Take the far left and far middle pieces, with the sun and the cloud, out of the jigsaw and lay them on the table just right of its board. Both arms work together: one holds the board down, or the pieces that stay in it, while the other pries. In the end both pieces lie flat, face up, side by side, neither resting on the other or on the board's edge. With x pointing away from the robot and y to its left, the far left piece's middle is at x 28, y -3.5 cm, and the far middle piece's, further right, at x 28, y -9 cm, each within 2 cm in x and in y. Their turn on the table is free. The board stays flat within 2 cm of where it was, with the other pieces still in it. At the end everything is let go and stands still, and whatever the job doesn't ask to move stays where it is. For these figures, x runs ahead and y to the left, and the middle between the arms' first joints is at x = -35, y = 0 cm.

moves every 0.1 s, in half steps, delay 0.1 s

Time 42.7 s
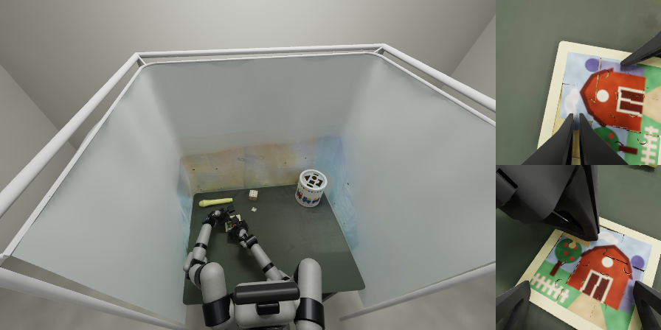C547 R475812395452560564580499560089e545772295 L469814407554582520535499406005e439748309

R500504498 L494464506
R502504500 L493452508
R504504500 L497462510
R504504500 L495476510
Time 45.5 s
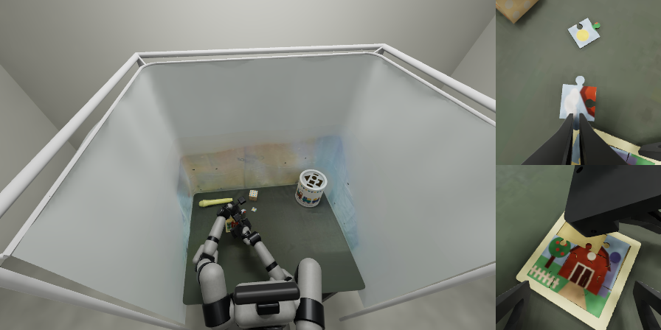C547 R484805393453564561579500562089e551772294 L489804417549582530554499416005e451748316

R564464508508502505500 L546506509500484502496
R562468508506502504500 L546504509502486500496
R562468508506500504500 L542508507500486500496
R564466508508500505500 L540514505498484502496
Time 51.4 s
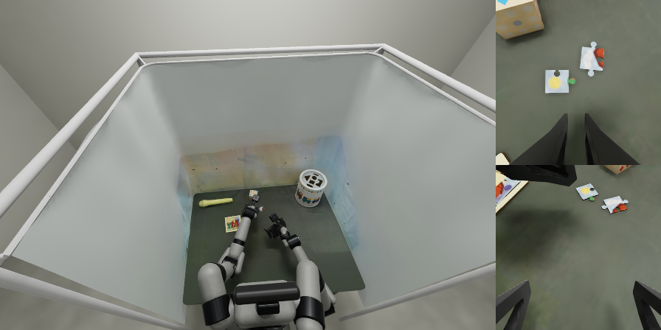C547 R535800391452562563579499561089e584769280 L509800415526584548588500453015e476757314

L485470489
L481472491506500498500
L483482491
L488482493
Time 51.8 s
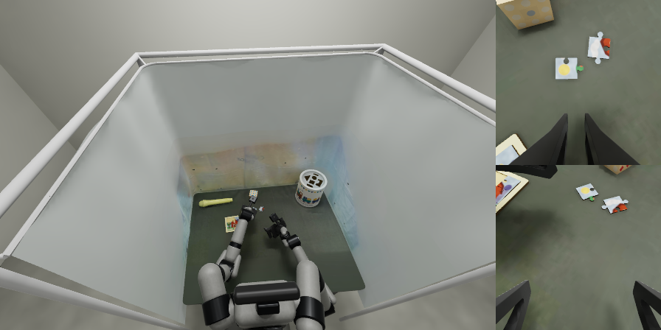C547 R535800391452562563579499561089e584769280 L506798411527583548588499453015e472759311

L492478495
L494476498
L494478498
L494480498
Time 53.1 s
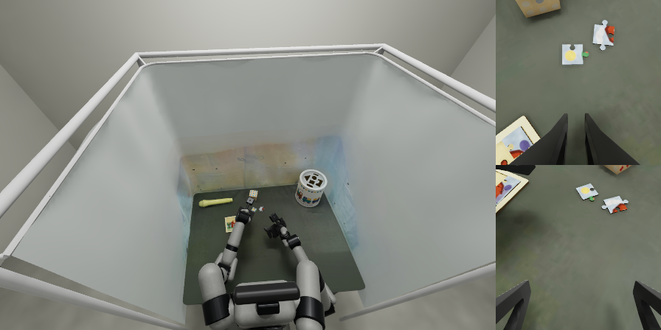C547 R535800391452562563579499561089e584769280 L502796409527583549588499453015e469761308

L502492504
L502496502
hold
hold
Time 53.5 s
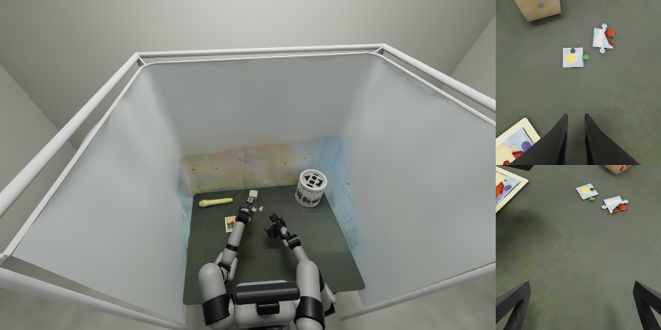C547 R535800391452562563579499561089e584769280 L502795409527583549588500452015e468761309

hold
hold
hold
hold
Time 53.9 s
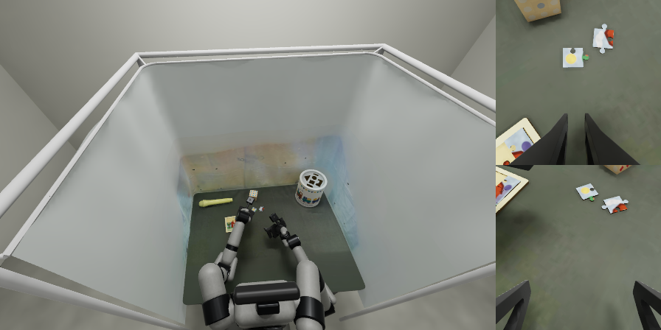C547 R535800391452562563579499561089e584769280 L502795409527583550588500452015e468761309

hold
hold
hold
hold
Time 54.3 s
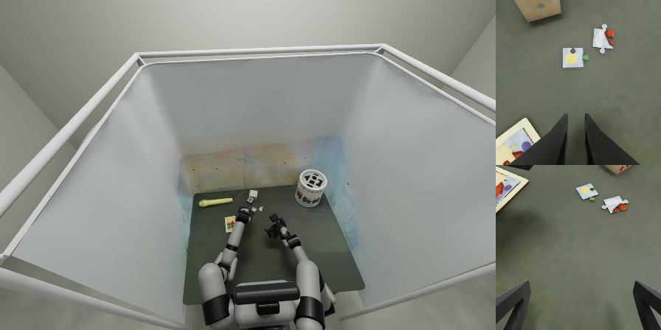C547 R535800391452562563579499561089e584769280 L502795409527583550588500452015e468761309

hold
hold
hold
hold
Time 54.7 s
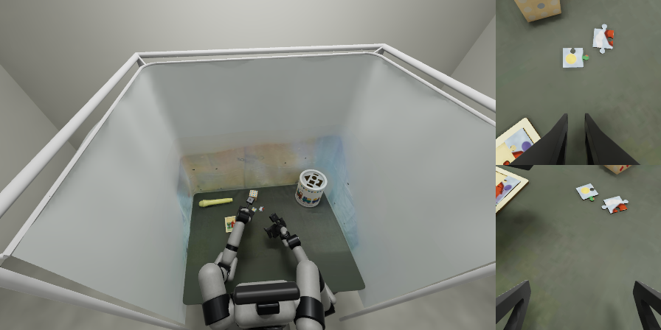C547 R535800391452562563579499561089e584769280 L502795409527583550588500452015e468761309

done
